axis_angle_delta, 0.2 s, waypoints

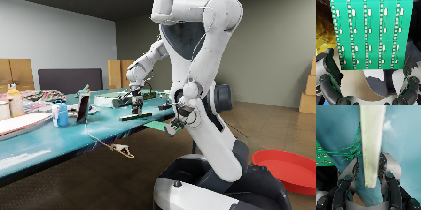R 223 164 24, -14 12 -98, 92 -35 -17, 36. L -51 223 -15, 42 -5 -91, -12 -99 0, 112. Camera -419 1024 316, 49 -84 -21, -86 -50 0

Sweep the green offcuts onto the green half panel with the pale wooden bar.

right position: -0.1 0.0 0.0; rotation: 0.11 0.44 -0.89 0.3; gripper: 3.5
left position: 0.0 0.0 0.0; gripper: 8.8
